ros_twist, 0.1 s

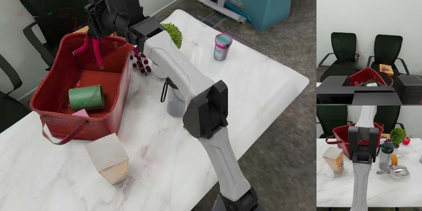R 587 -268 324, 93 -27 -24, -26 -96 5, 36. Camera 110 318 912, 24 -53 -81, -91 -42 0

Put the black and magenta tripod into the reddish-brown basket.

twist: {linear: {x: 0.020, y: -0.019, z: -0.109}, angular: {x: 0.03, y: 0.17, z: 0.06}}
gripper: {position: 0.000}
